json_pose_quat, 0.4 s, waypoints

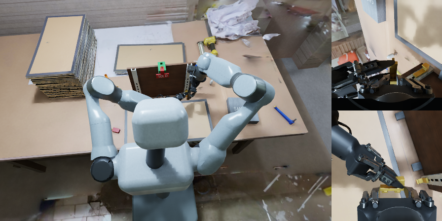R 460 -231 175, -3 23 -97, 97 -24 -8, 54. L 480 -224 172, 59 -69 -41, 7 55 -83, 16. Camera -193 -37 1215, 47 -3 -88, -9 -100 -1
{"right": {"position": [0.460, -0.231, 0.175], "rotation": [0.099, -0.785, -0.609, -0.059], "gripper": 0.054}, "left": {"position": [0.480, -0.224, 0.172], "rotation": [0.289, -0.120, 0.831, -0.459], "gripper": 0.016}}

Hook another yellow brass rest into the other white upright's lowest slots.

{"right": {"position": [0.461, -0.237, 0.204], "rotation": [0.098, -0.785, -0.609, -0.059], "gripper": 0.066}, "left": {"position": [0.481, -0.223, 0.171], "rotation": [0.289, -0.121, 0.831, -0.459], "gripper": 0.000}}
